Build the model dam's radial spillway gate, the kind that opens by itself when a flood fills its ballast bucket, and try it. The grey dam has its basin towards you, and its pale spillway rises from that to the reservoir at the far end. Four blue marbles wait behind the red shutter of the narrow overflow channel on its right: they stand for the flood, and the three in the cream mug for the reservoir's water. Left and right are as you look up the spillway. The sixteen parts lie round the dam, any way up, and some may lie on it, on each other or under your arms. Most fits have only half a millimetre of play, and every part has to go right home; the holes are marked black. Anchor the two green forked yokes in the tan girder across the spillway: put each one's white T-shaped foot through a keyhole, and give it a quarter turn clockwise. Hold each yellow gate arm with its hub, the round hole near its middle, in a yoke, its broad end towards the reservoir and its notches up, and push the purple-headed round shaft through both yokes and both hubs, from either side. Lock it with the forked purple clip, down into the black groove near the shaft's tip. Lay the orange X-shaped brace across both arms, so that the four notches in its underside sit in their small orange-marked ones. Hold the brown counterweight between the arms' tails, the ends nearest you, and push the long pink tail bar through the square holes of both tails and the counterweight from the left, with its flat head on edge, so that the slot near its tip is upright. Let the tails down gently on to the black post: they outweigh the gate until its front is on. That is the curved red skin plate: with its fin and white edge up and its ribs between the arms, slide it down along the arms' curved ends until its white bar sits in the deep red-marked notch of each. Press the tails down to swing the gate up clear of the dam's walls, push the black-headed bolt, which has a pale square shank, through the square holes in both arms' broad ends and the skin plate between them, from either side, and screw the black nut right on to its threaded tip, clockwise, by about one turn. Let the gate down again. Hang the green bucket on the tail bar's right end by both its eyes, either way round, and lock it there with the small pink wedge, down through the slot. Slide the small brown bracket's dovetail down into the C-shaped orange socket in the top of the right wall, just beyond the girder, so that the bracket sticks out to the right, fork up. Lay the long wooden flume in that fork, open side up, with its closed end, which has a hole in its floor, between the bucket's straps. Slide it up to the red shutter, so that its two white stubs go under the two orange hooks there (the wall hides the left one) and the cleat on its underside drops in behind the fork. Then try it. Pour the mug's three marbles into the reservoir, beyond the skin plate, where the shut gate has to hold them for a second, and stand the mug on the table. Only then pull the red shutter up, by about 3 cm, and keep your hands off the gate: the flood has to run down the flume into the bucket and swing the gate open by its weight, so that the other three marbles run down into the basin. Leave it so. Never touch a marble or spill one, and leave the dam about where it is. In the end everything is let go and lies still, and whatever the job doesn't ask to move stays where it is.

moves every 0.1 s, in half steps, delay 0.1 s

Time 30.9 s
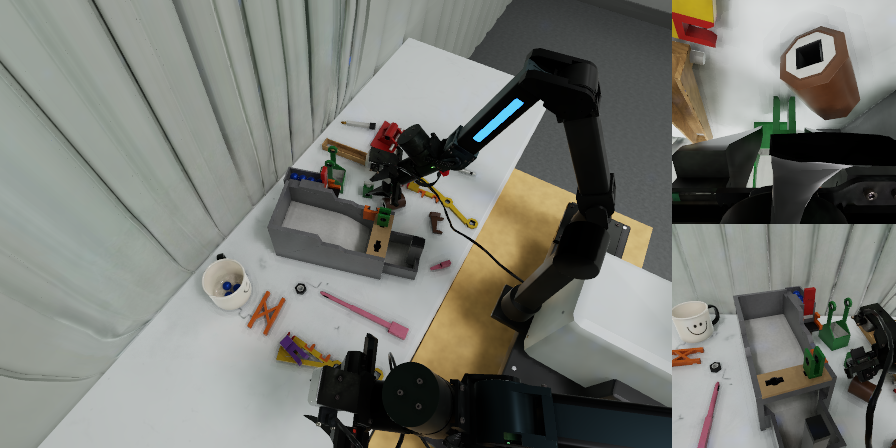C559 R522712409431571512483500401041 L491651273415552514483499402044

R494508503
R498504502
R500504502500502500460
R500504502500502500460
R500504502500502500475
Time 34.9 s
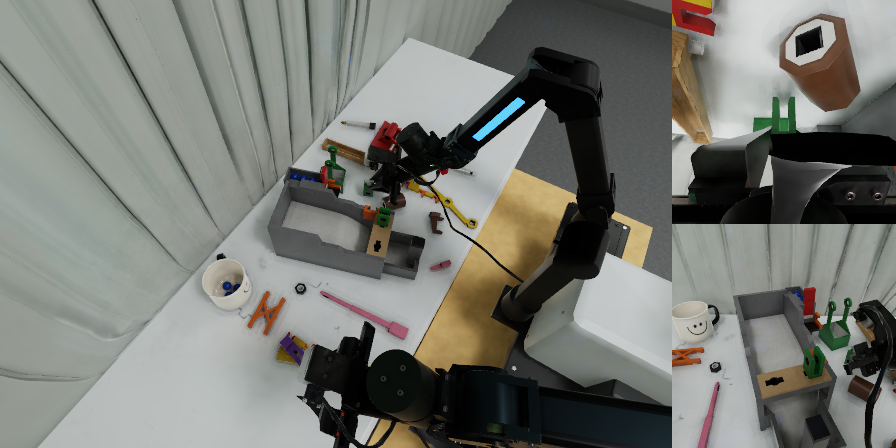C559 R521710409430571512483500401022 L488650281421555525468497405044

R507476493461516494490 L486482636491572491500
R515494489441524489490 L495486643493574493500
R519502484430530486490 L501490644495574494500
R522500480424534485490 L511498646497576494500
R522498480424534483490 L519502647497576494500
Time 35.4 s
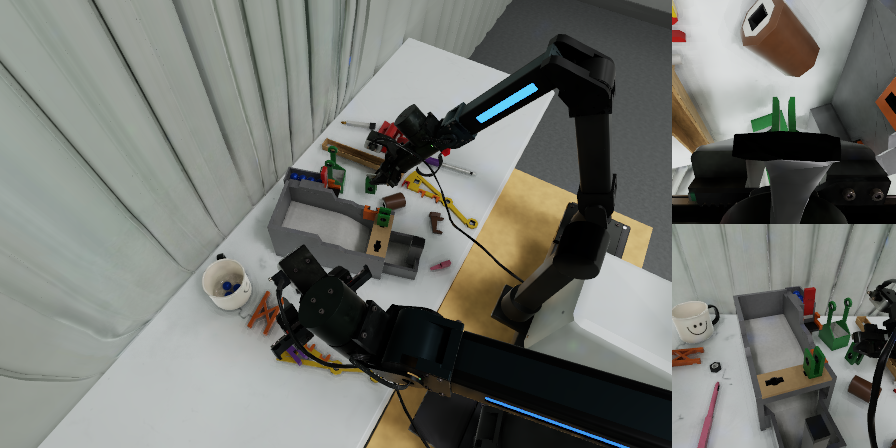C559 R522705408434575498469471409022 L484647311447562558425497434044

R522494480424536479490 L534510648502576496500
R524490480424536477490 L542514647506574495500
R526484478425538475490 L553520642508574495500
R526480480425538473490 L559524637510572495500
R522474480425538473490 L572530632514572495500
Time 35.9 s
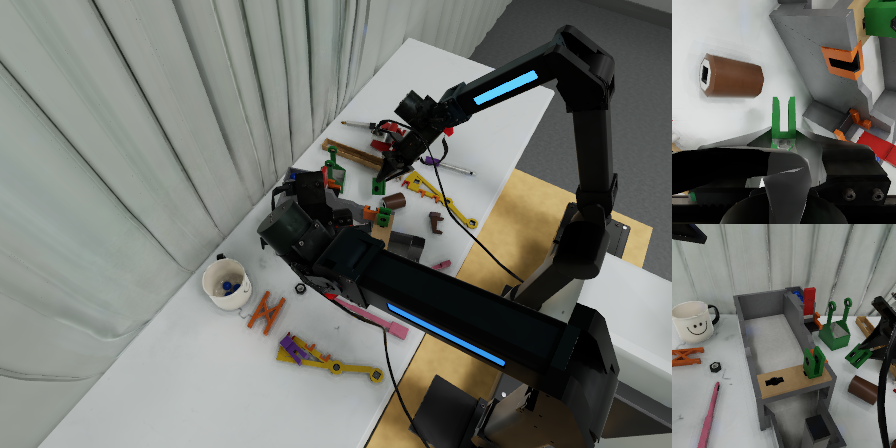C559 R527700404441575469439434457022 L492650350496561579400502494044

R522468482425538471490 L580536627515570493500
R523462484427538469490 L591540618517568492500
R523458486427536467490 L598546609519566490500
R523456488426536465490 L601546593519560488500
R521452488426536465490 L600548581519556488500
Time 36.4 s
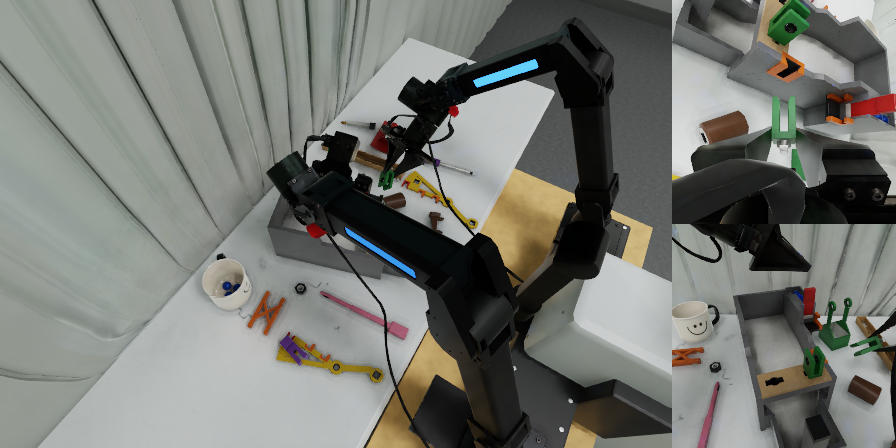C559 R530692402443565450422438510022 L508658378538551577409503542044

R519446490424534463490 L575534553515540489500
R517442492424534463490 L553526531511528491500
R518444496428532464490 L525510512505514493500
R516446499432528464490 L510506501502506496500
R512458499447520473490 L506504497
